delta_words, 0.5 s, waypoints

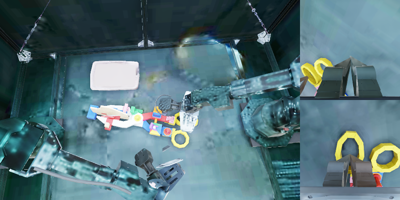R 145 757 222, 0 100 1, -20 1 -98, 0. L 64 720 -1, 33 92 21, -75 39 -53, 0. Camera 795, -1 93 37, 100 1 0

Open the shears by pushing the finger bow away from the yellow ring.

R left 2 down 22 away 16 ccw 3 L right 0
